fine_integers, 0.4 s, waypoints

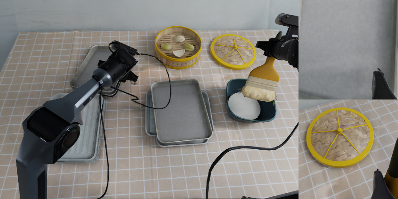R 465 -423 242, 69 -25 -68, -33 -94 0, 29. L 471 114 106, 44 23 -87, -23 -90 -36, 25. Camera -3 -2 727, 50 -1 -86, -2 -100 0
46460,-42312,24243,27159,-4648,11946,2920,47093,11411,10630,-27339,4472,-5861,2453

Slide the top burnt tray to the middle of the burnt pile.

46451,-42314,24218,27161,-4646,11936,0,51511,9292,9772,-28281,5166,-6262,2544
